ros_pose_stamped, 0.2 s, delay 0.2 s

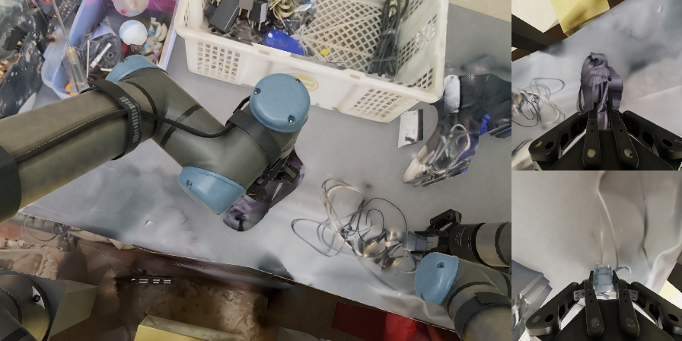R 311 -426 19, 2 21 -98, -100 7 0, 38. L 365 -50 76, -3 -10 -99, 34 93 -10, 18. Camera 150 40 849, 26 -10 -96, 22 -96 16
right_pose: {position: {x: 0.3114, y: -0.4256, z: 0.0187}, orientation: {x: -0.680, y: 0.726, z: 0.070, w: 0.077}}
right_gripper: {position: 0.0375}
left_pose: {position: {x: 0.3646, y: -0.0499, z: 0.0759}, orientation: {x: -0.175, y: -0.983, z: 0.050, w: 0.008}}
left_gripper: {position: 0.0182}

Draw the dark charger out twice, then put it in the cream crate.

right_pose: {position: {x: 0.2999, y: -0.5188, z: 0.0194}, orientation: {x: -0.664, y: 0.740, z: 0.073, w: 0.080}}
right_gripper: {position: 0.0004}
left_pose: {position: {x: 0.3639, y: -0.0491, z: 0.0738}, orientation: {x: -0.176, y: -0.983, z: 0.049, w: 0.010}}
left_gripper: {position: 0.0004}
